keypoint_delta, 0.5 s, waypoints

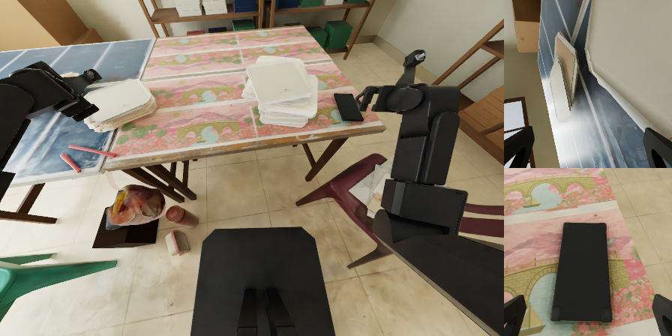R 400 306 426, 3 56 83, 100 0 -4, 99. L -565 263 403, -63 47 62, 39 88 -27, 86. Base. Camera 405, -1 88 48, 100 1 0

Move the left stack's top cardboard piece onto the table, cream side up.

R500500500495500500504500500 L507503550506503507510484516 B500500500
